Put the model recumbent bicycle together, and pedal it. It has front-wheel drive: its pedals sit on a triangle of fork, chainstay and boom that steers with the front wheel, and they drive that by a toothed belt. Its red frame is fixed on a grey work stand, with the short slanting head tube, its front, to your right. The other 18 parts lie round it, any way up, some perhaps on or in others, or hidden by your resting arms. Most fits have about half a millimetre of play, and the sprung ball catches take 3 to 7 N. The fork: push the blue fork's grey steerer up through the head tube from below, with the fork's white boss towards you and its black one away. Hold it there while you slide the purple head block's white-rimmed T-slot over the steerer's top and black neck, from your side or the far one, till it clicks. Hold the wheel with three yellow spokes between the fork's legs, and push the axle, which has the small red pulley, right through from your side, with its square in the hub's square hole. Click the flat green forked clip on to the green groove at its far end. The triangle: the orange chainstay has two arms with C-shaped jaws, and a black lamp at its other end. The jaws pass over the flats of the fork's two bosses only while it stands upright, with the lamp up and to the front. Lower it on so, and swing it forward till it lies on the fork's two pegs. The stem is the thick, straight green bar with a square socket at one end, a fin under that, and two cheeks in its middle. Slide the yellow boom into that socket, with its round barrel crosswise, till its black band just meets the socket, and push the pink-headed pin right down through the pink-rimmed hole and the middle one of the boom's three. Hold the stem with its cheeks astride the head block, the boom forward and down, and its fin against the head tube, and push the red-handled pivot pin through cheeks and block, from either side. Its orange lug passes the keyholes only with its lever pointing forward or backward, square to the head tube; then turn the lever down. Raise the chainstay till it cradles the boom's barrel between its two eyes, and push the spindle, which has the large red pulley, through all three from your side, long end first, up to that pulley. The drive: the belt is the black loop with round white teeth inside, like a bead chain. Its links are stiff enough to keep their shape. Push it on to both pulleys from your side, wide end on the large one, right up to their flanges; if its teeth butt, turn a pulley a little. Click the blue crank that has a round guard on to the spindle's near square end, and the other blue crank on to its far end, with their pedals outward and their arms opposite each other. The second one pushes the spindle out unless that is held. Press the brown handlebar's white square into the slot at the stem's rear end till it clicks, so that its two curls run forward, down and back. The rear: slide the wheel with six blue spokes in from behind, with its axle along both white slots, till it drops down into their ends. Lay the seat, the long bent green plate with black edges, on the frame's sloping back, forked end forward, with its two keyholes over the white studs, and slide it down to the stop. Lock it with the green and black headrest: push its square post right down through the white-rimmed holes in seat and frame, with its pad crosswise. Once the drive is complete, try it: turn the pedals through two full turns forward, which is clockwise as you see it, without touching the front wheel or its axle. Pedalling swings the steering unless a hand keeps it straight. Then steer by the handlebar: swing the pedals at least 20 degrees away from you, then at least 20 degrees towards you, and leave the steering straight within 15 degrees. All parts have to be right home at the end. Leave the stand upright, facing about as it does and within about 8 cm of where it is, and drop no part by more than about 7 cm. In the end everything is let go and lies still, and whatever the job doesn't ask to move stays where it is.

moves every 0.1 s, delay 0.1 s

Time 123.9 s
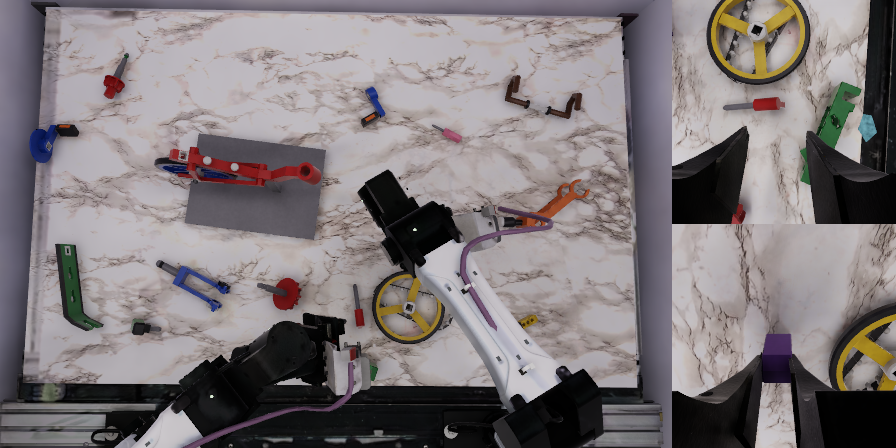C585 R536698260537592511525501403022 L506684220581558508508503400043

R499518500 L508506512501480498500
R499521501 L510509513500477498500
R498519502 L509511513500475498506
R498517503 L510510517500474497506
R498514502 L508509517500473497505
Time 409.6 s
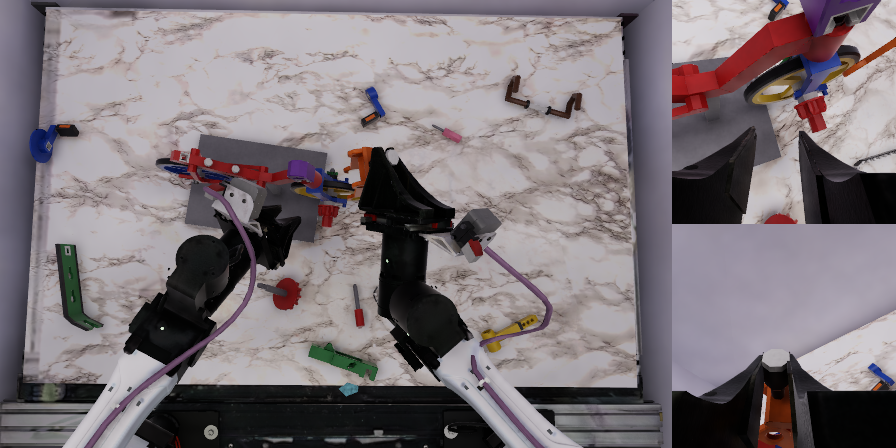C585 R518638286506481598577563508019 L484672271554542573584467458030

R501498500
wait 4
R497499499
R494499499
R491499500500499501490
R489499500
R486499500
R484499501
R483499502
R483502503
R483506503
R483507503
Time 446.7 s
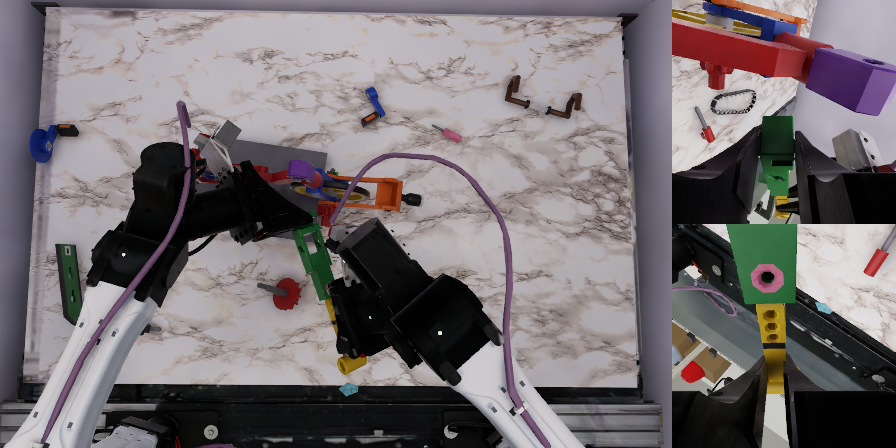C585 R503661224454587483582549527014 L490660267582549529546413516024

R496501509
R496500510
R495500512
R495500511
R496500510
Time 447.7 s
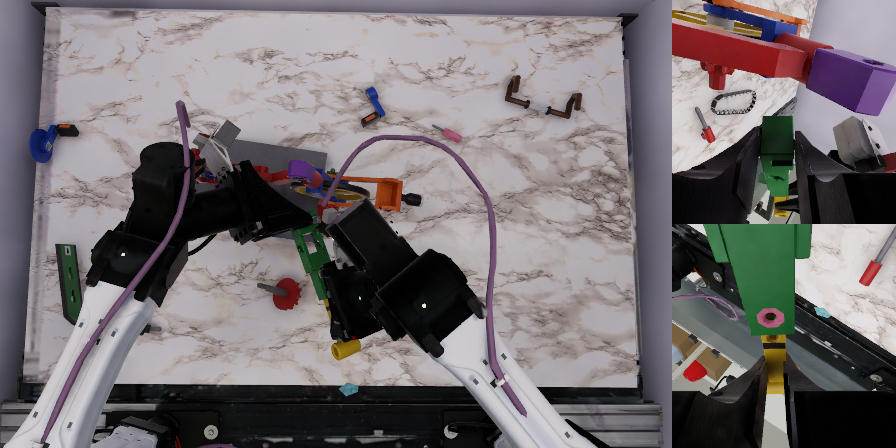C585 R501661228456588482584548527014 L490660268582549529546413517024

R497500507502499503490
R496501508502499503490
R496501508502499503490
R496501507502499503490
R497500507502499503490
R496501508502499503490
R496500507502499503490
R497500507503499502490
R497500504
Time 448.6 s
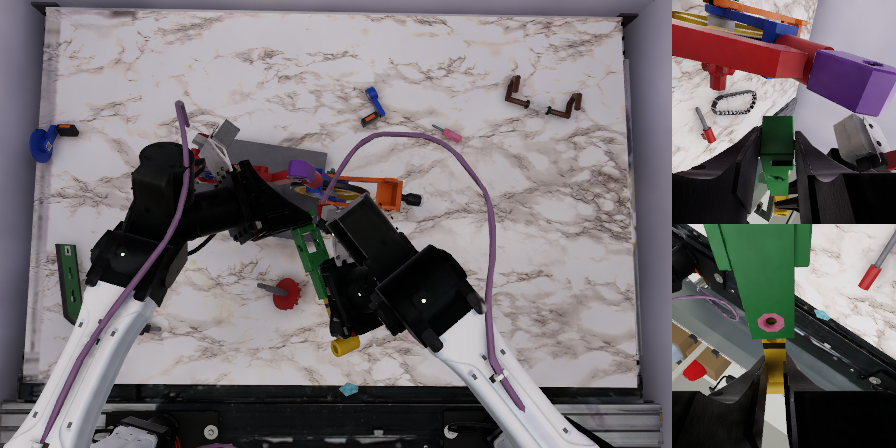C585 R501661230454587482583549527014 L490660268582549529547413517024

R498500502
hold
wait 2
R500499501
R500499504
R500499504
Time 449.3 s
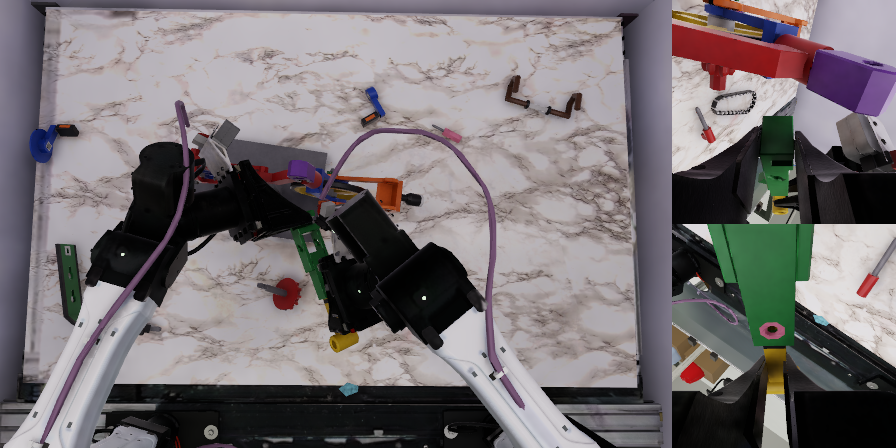C585 R501661231454587483582549528014 L490660268582549529546413517024

hold
hold
R501499498
R501499498
R501499498
R501499498
R501499498
R501499498
R501499498
R501499498
R501499498
R501499498
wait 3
R501499498
R502499497
R502499497
R501499497
R501499497
R501499497
R501499497
R502499497
R501499497
R501499497
R501499497
R502500497
R502499498
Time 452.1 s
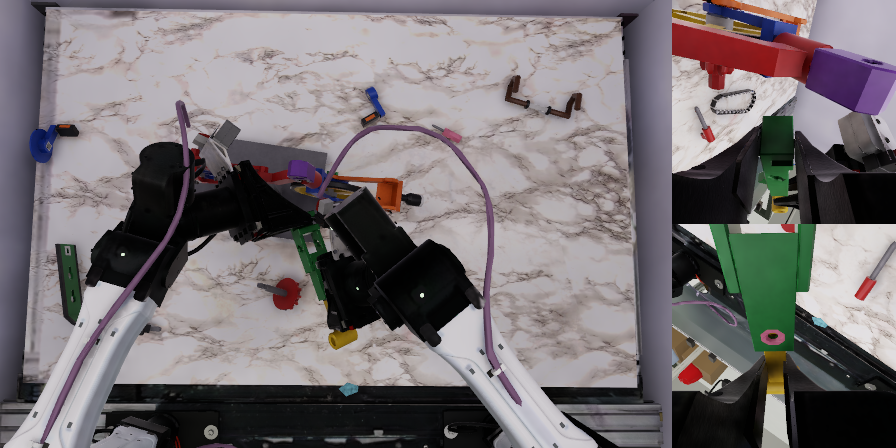C585 R500661231454587483582549529014 L490660268582549529546413516024

R501499498
hold
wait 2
R501500501500500500516
R501500501500500500516
R500500500500500500515
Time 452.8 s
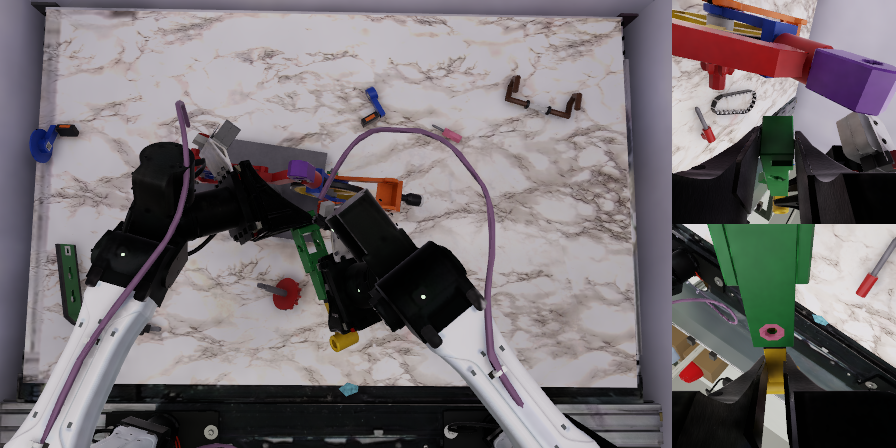C585 R501661231454587483582549529020 L490660268582549529546413516024

R500500500
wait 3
R505492503
R510481504
R517476516503499503500
R520477527506497505500
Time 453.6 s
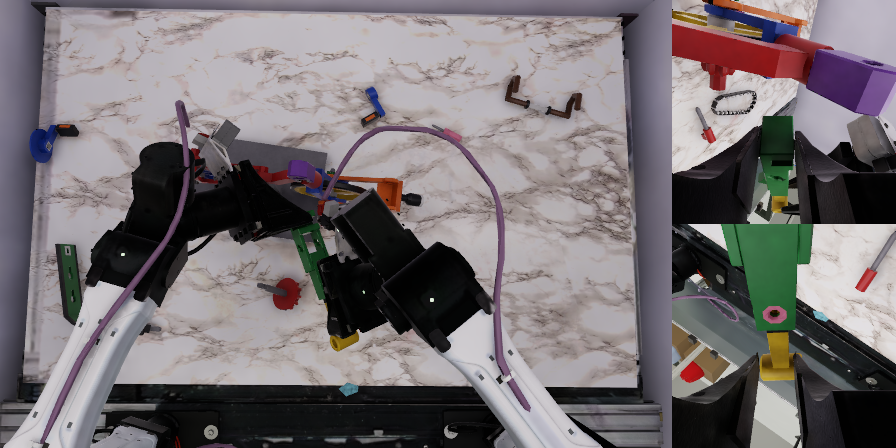C585 R503655232452587485582550529028 L490660268582549529547413516024

R521493536508495507500
R519505542510493507500
R513514538510492507500
R511517542512491507506
R509518546514490508506
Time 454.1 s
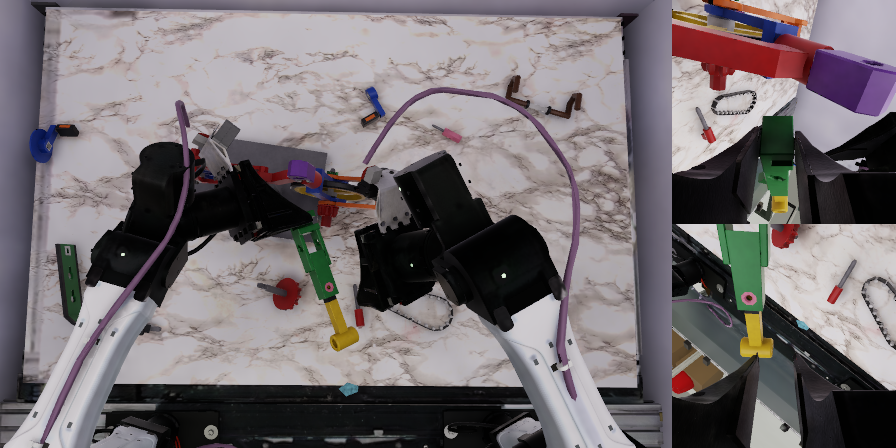C585 R513652244446584494577553536030 L490660268582549529547413516024

R509519547514491508505
R512522550515491507500
R513522550516492507500
R513522548516492506500
R514524549517492506500
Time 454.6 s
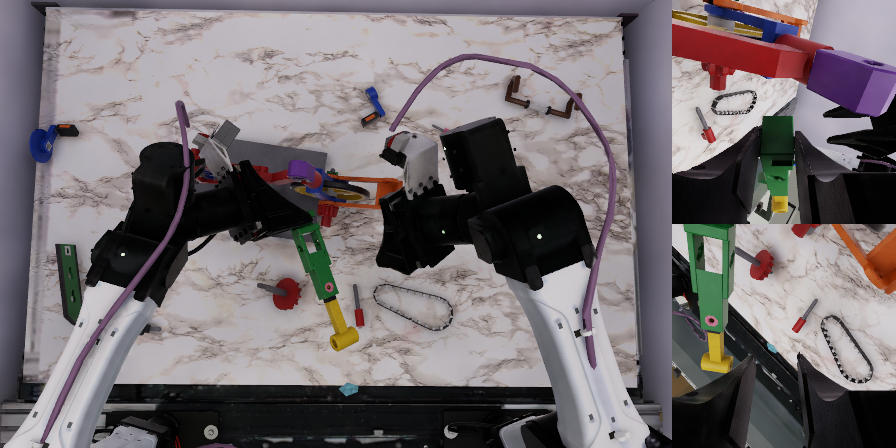C585 R520655258439579504570551550034 L490660268582549529547413516024

R515525550517491505500
R515526549517491504500
R518527550517492503500
R519528549517492503500
R519528547516492503500
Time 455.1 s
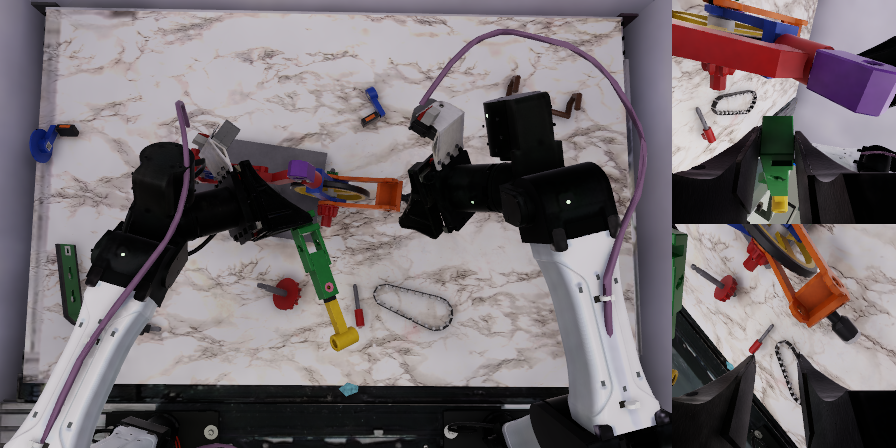C585 R528660270436576513565544561034 L490660268582549529547413516024

R521529547516492502500
R521531546516492501500
R521531543516493500500
R522532542516493500500
R523534542516493499500
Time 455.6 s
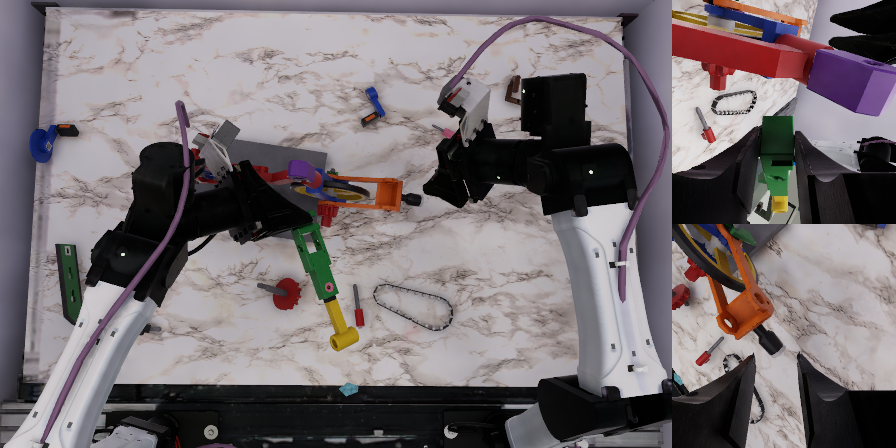C585 R539667284435572523561532572034 L490660268582549529547413516024

R523534542516493499500
R524538540515493498500
R525540538514492498500
R524539537514492497500
R524542535513492497500
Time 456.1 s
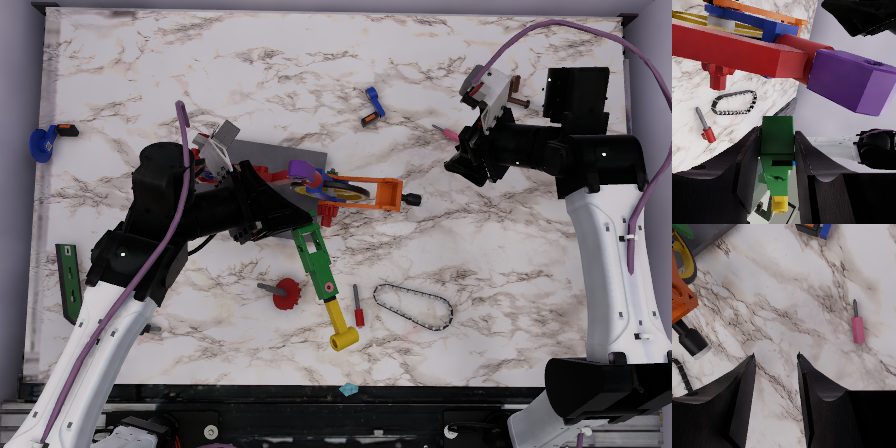C585 R548675294435570530558520579034 L490660268582549529547413516024

R523543533513493496500
R521542529512493496500
R514535523509494497500
R511533520507494497500
R508531517506495497500
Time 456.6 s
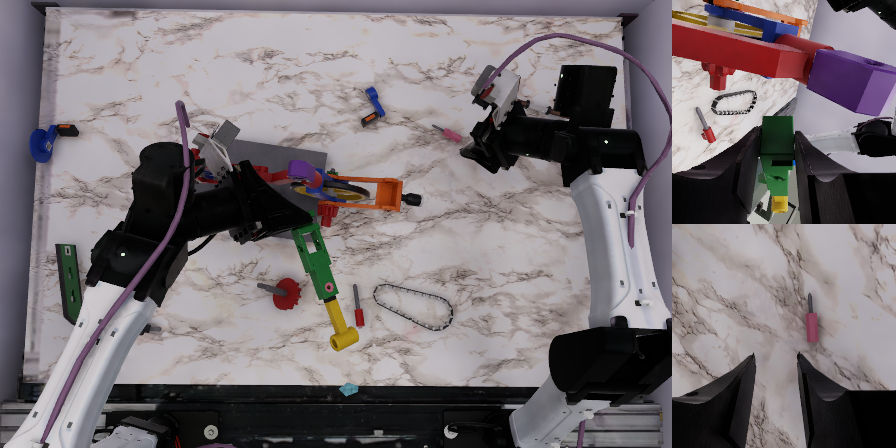C585 R557687302437570534554508584034 L490660268582549529547413516024

R508531515505496498500
R508530514504497498500
R508529513503497498500
R507528511503497498500
R506527510502498498500
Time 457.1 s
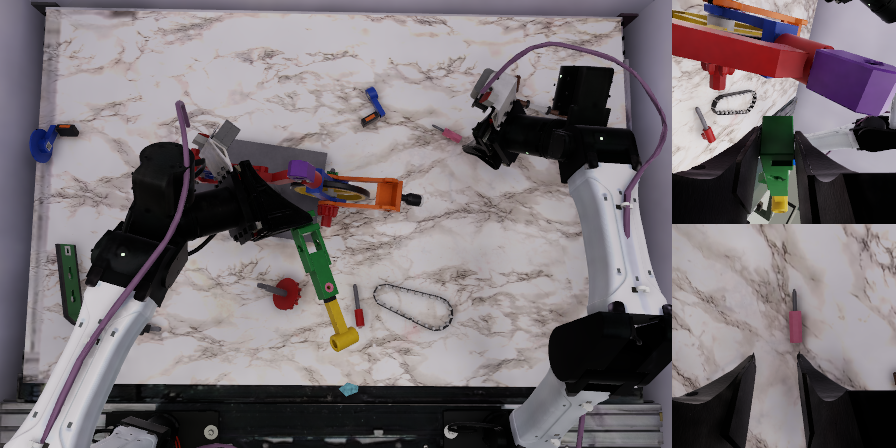C585 R560692305438570534551503586034 L490660268582549529546413516024

R506525510502498498500
R506525510502498498500
R506526509
R505523508
R504520507
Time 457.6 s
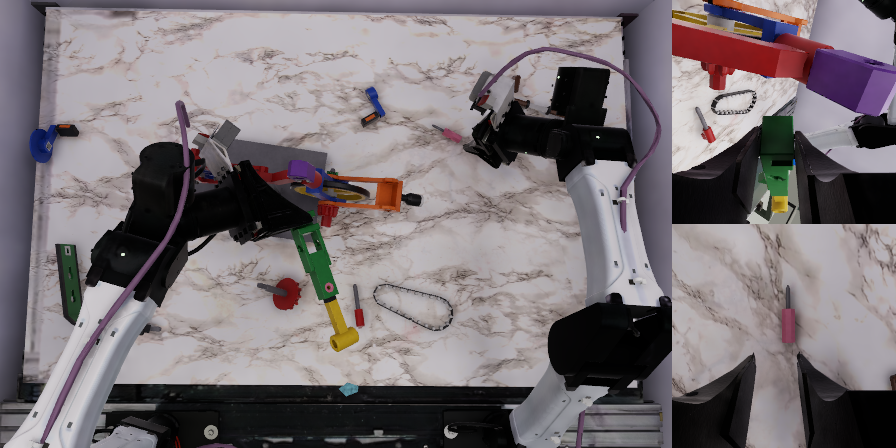C585 R561695306438570535549501587034 L490660268582549529546413516024

R503518506
R503517506
R503517506
R503518505
R503516505
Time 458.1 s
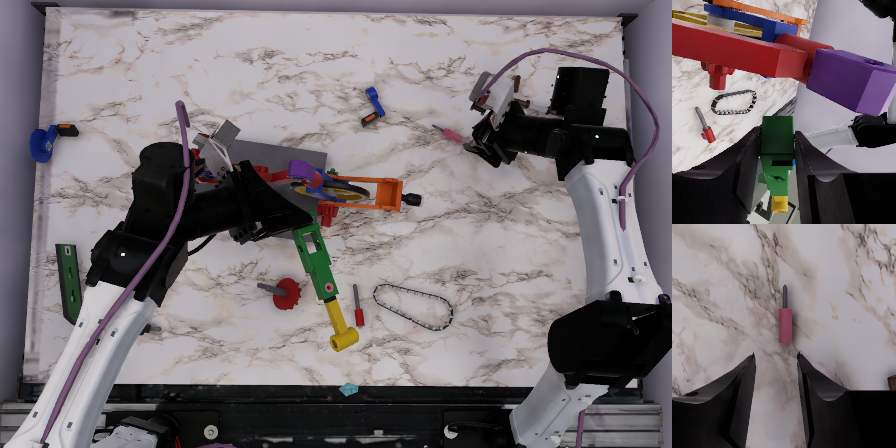C585 R561696307438570535549500587034 L490660268582549529546413516024

R502511503
R501504502
hold
R500498500
hold
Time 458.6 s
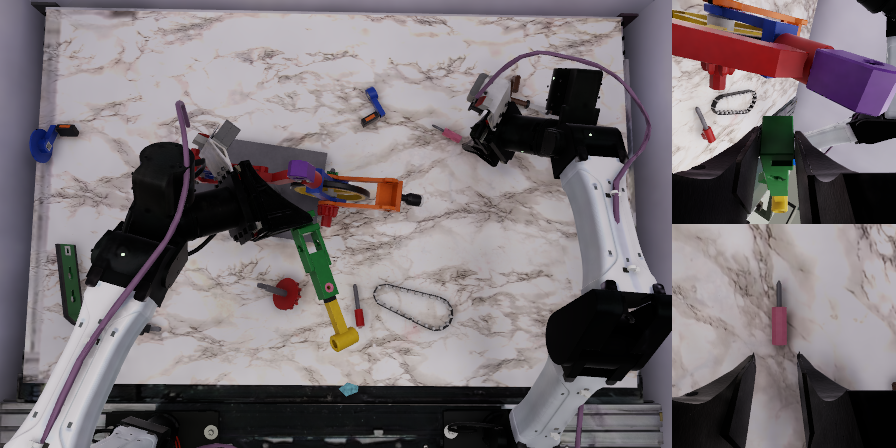C585 R562700308438570535549500587034 L490660268582549529546413516024

hold
R500498499
hold
hold
hold
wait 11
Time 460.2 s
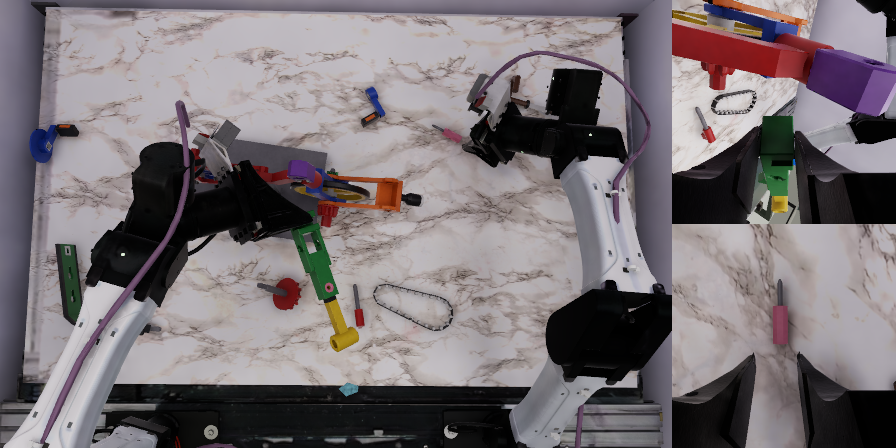C585 R562700307438571534549501587034 L490660268582549529546413516024

R494505504
R490510506500501499500
R489512507
R488515509
R485518509
R484520508
R485521508
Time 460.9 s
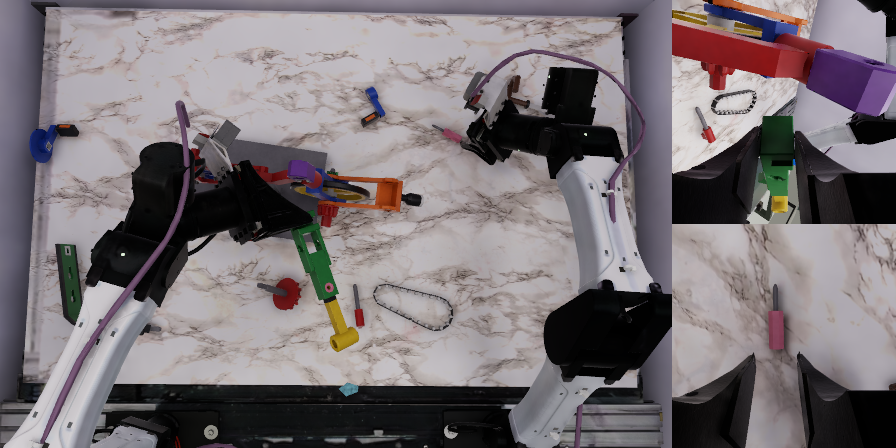C585 R560701309440571536549499587034 L490660268582549529546413516024

R487520507
R488519507
R487518508
R488517508
R489516507
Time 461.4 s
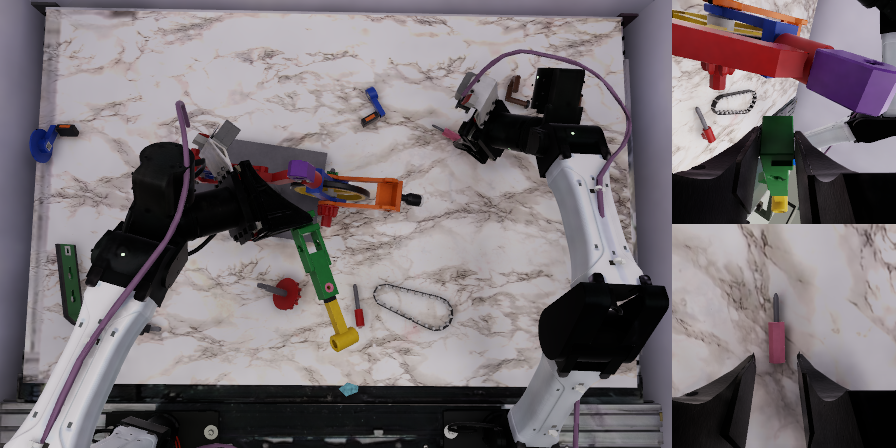C585 R559704310440572535550499587034 L490660268582549529546413516024

R490513506
R492510506
R492509506
R492509505
R493508505
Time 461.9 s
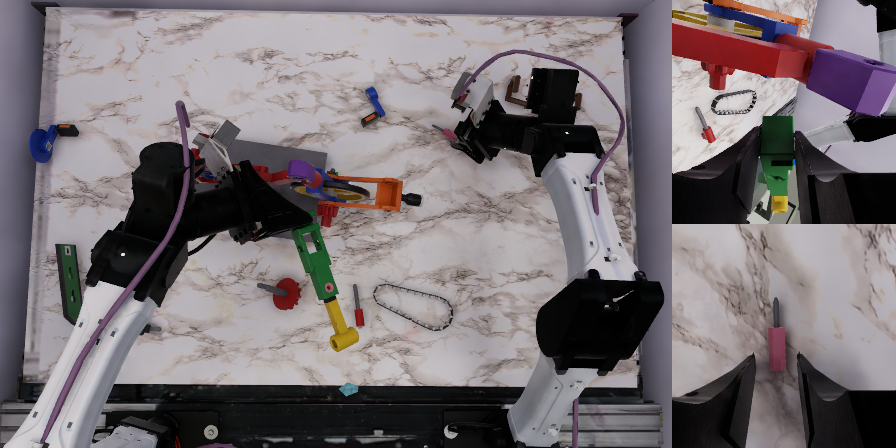C585 R557705310440572535550500587034 L490660268582549529546413516024

R495505504
R498500503
R501497503
R501496502
R501497501
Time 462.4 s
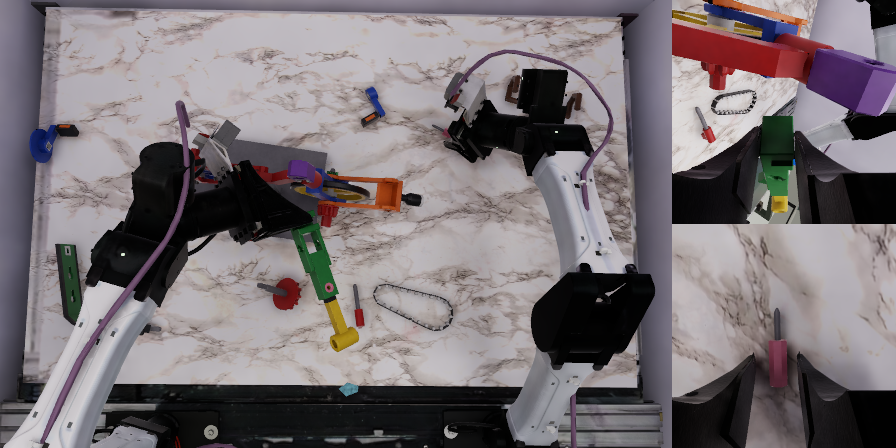C585 R556708311439572535550500587034 L490660268582549529546413516024

R501498500
hold
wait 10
R501499499500500500466
R501499499500500500466
R501499499500500500477
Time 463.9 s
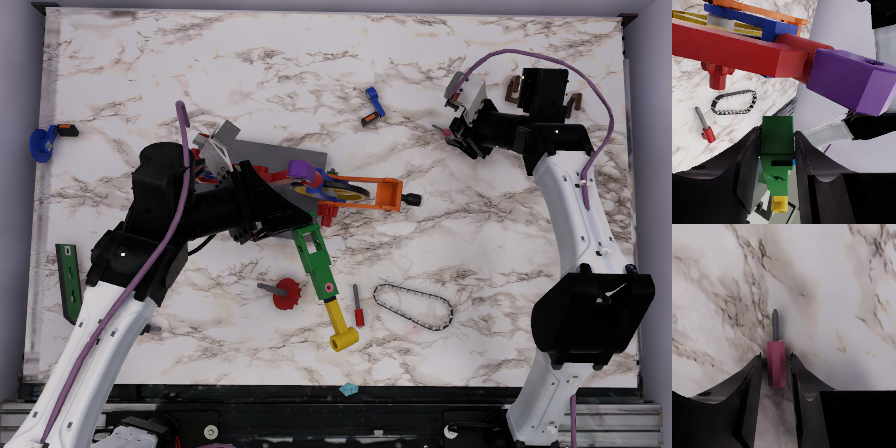C585 R556708311439571535550500587013 L490660268582549529546413516024

R501499499500500500488
R501499499500500500488
R501499499500500500488
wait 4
R499483498
R498467498501499499490
R485452492504495494490
R474438489509491490490
R462431482513487486490
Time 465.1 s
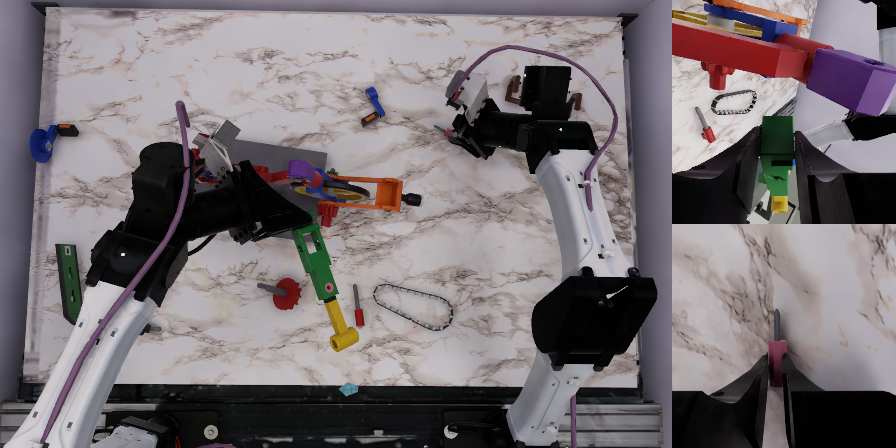C585 R556704310441573533550501587013 L490660268582549529546413516024

R454431478514484484490
R456440473513483483490
R463452469511485482490
R471459467510486481490
R474460466511486481490
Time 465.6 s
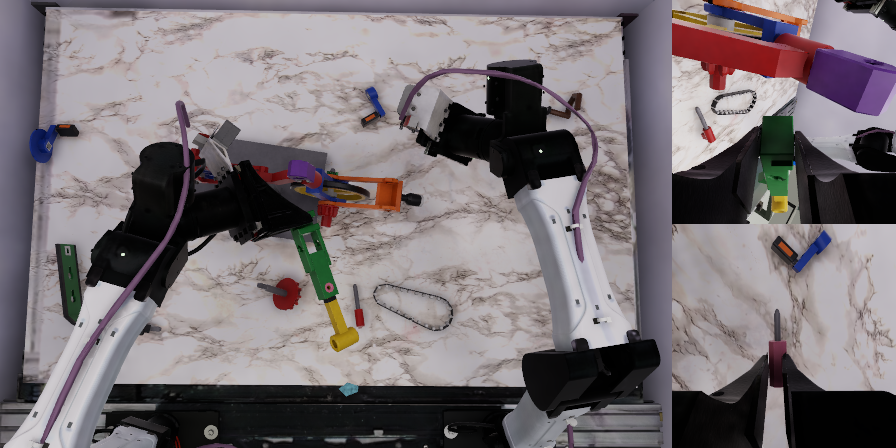C585 R537678301448578535528477593013 L490660268582549529546413516024

R475461463511486480490
R477463461511486480490
R479467460510486480490
R481471459510486480490
R484474459510486480490
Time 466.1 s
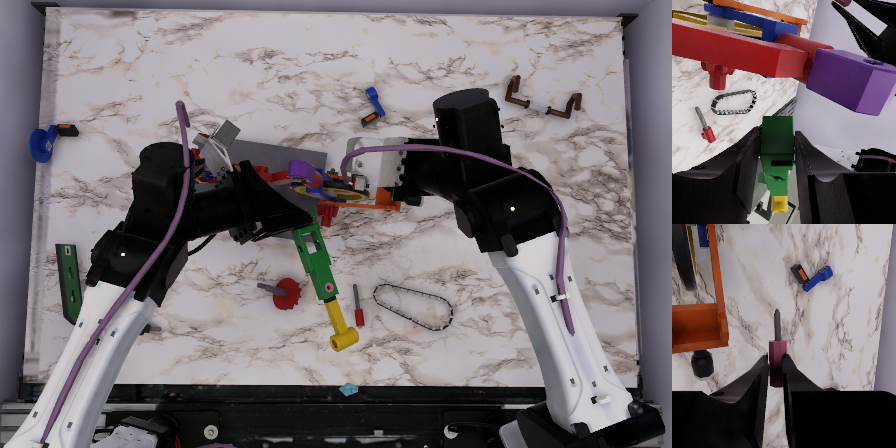C585 R526662288457582538504459591013 L490660268582549529546413516024

R486476459510486480490
R487478460510486480490
R488479462510486480490
R489482463510486479490
R490485463509486479490
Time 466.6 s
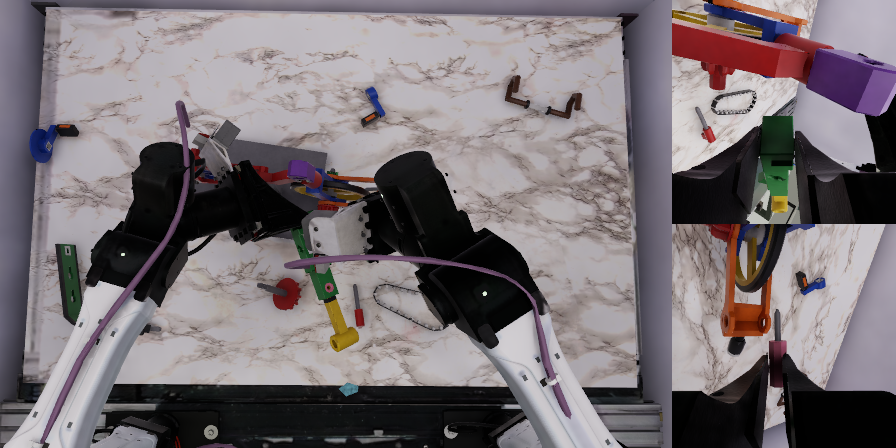C585 R517652272466585541478450584013 L490660268582549529546413516024

R491488464509485479490
R493490465509485478490
R494491466509485478490
R493492468509485478490
R493494469509485479490
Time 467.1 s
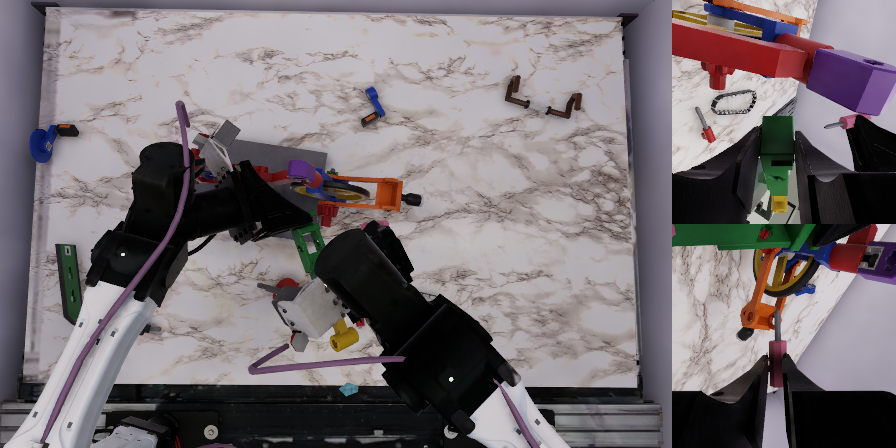C585 R510647258476587543450450571013 L490660268582549529546413516024

R494496470509486478490
R494497471509486479490
R495497474509486480490
R499497482507490484490
R501497486507492485490
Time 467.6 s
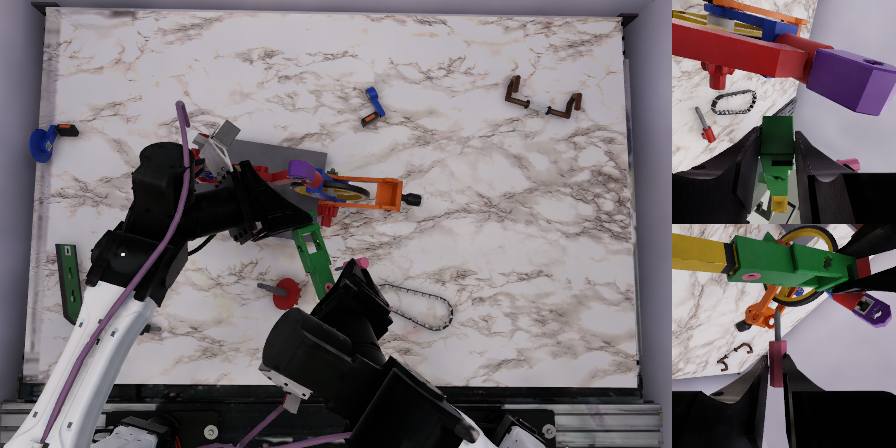C585 R505646247484587546428458556013 L490660268582549529546413516024

R501497489507493487490
R499497489506493488490
R498498490505494490490
R500502494504496492490
R500505497504498494490
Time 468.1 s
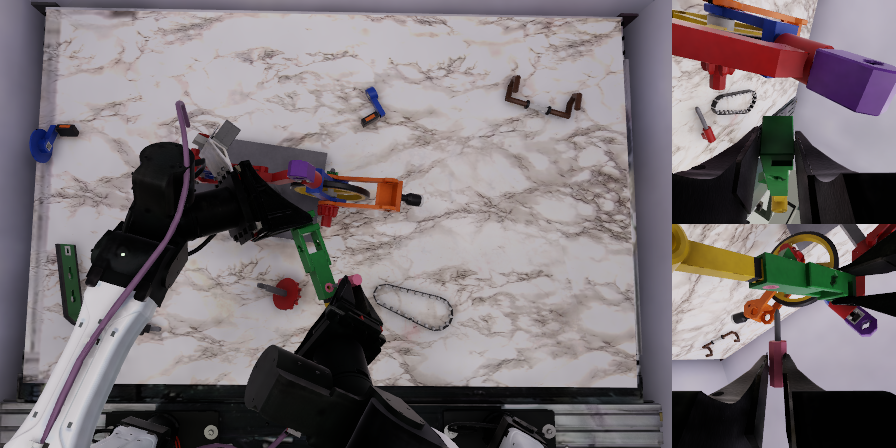C585 R504645243488587548421462548013 L490660268582549529546413516024

R499506499503499495490
R497505499503499496490
R494503500504499498490
R494504500504499498490
R495503501503500498490
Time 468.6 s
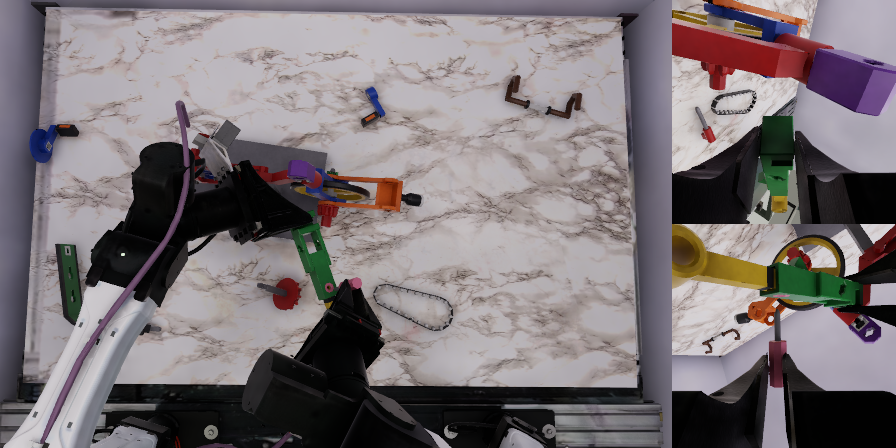C585 R504648242491587548419466548013 L490660268582549529546413516024

R496500502503500499490
R496499502504500499490
R496499502504500499490
R496499502504500499490
R496499502
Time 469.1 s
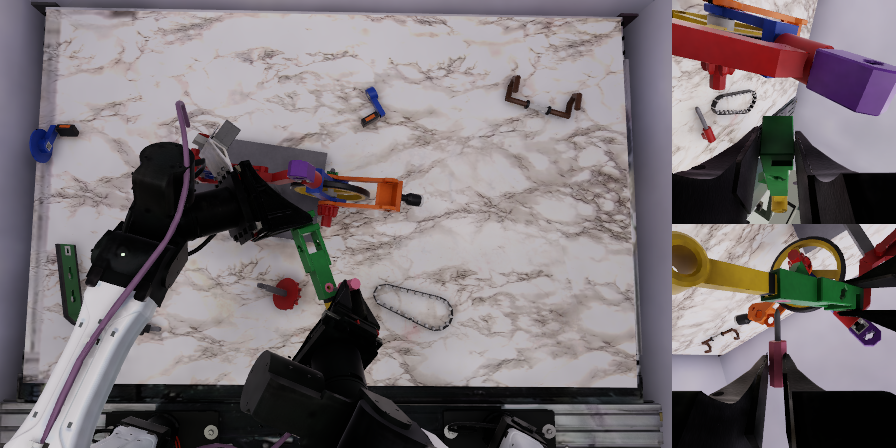C585 R503648242491587549419465547013 L490660268582549529546413516024

R498501502
R499502501
R499503501
R499503500
R499503500
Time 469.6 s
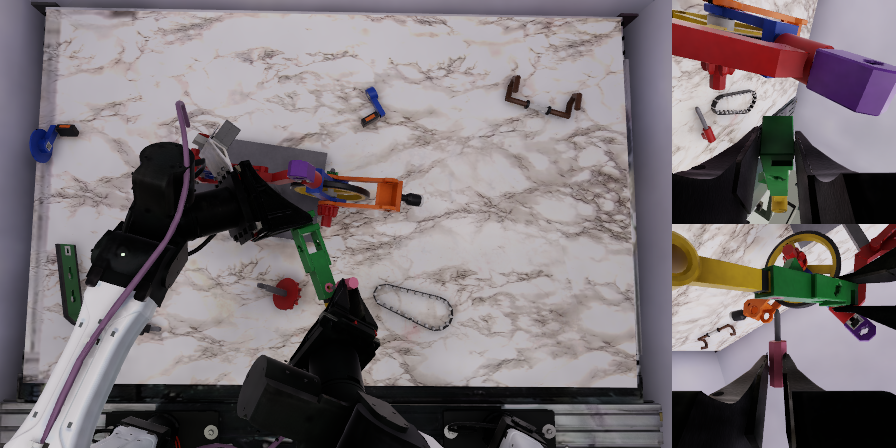C585 R503648242492585552419464546013 L490660268582549529546413516024

R499503500
R499503500
R499503500
R499503500
R499503500
R499502500
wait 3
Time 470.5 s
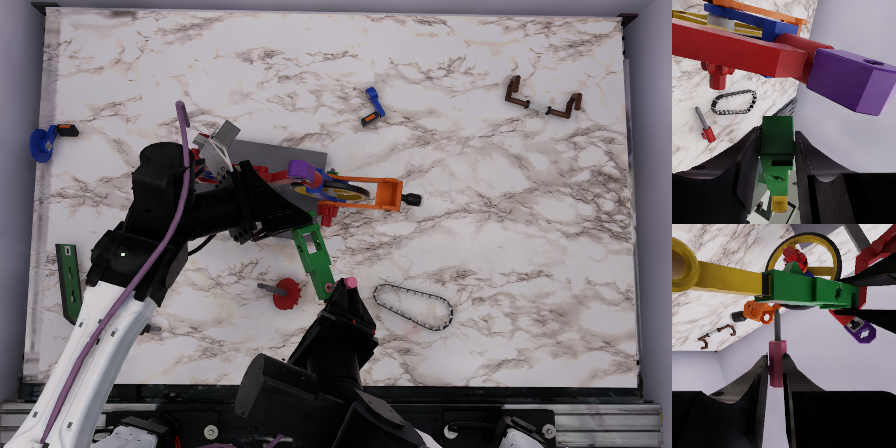C585 R503648242492586551418465546013 L490660268582549529546413516024

hold
R500501499
R499502498
R498503498
R497505498
R497505498
R497506499
R496506499501501502490
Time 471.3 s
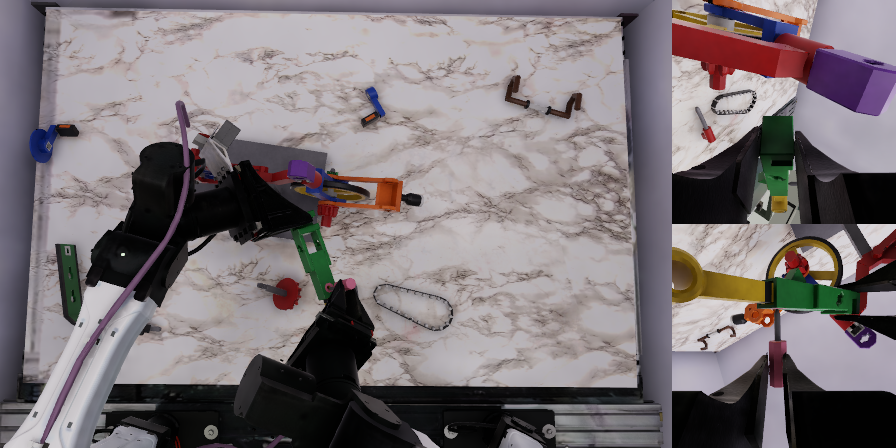C585 R502650242493586551418466545013 L490660268582549529546413516024

R496506499
R496507498
R496506497
R497504497
R497504497
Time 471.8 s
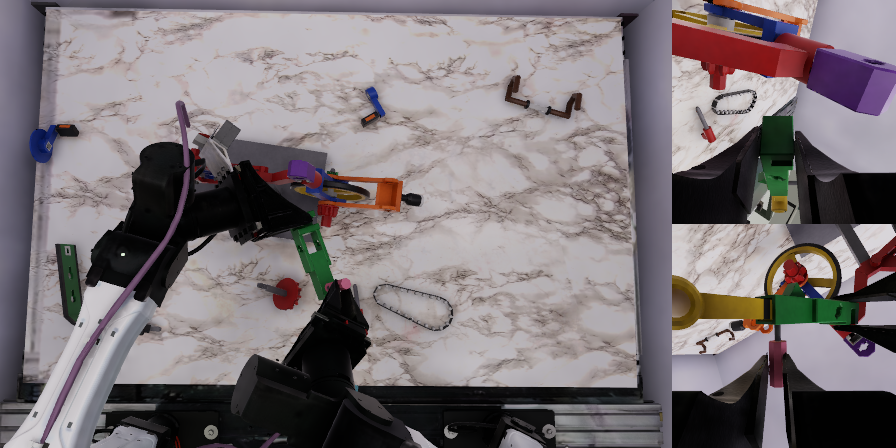C585 R501653241492585552418465545013 L490660268582549529547413516024

R496506497
R496506497
R496507497
R495507497
R496507498
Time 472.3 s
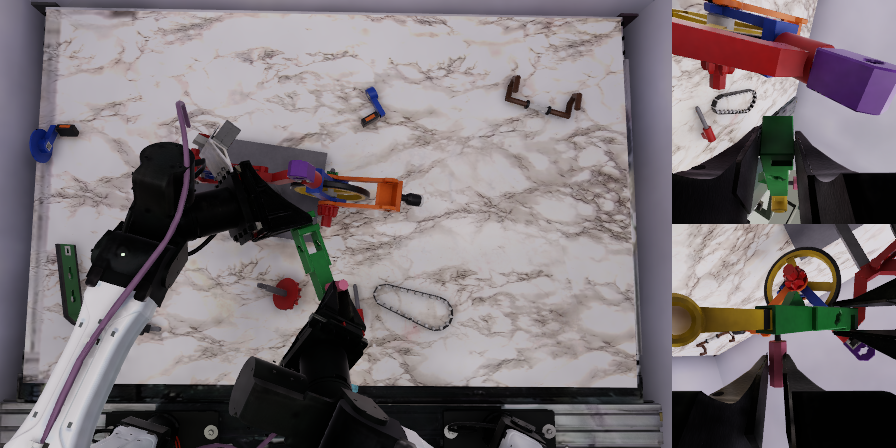C585 R500654241492585552418465545013 L490660267582549529546413516024

R497505498
R497504498
R498502498
R498502498
R498502498
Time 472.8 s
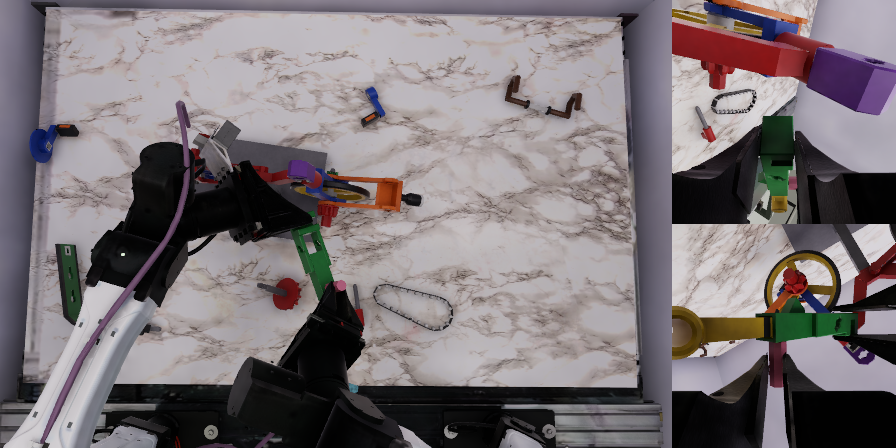C585 R499655241492585552418465545013 L490660267582549529546413516024

R498502499
R499502499
R499501499
hold
hold
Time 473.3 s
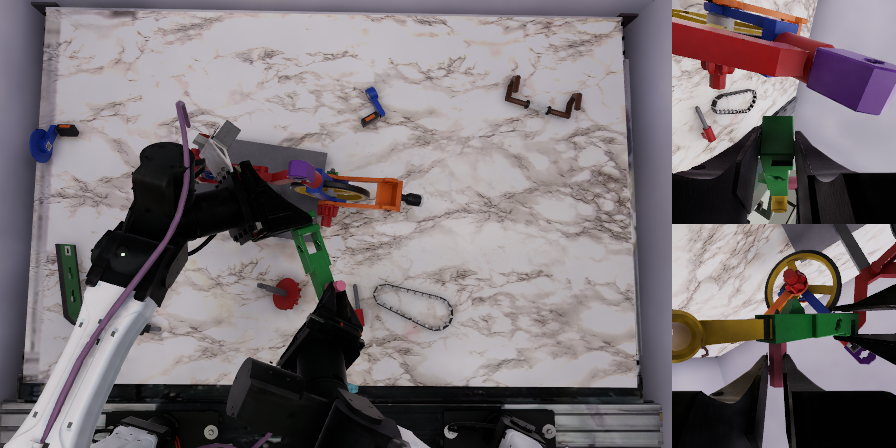C585 R499655241492585552419464546013 L490660267582549529546413516024

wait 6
R500499500
R500498500500500500516
R500498500500500500516
R500499500500500500515
R501497501
R503497503
R503497503
